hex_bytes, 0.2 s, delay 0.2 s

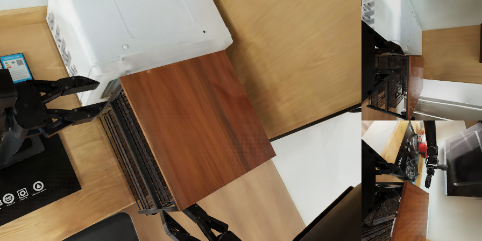R 262 596 48, -73 25 64, 66 -1 75, 30. L 85 568 258, 88 14 45, 46 0 -89, 38. Camera 817, 40 85 35, 90 -43 0

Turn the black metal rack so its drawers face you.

7D67FB76380B7FC7FA9E08008008008008008009F7
